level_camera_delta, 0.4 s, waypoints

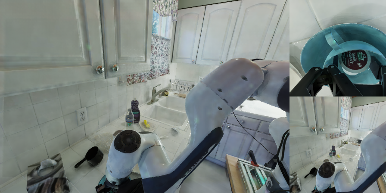R -116 537 337, -23 94 25, -78 -3 -63, 56. Camera 579, 1 33 94, 100 -4 0

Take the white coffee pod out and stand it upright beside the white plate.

R501499499500500500499
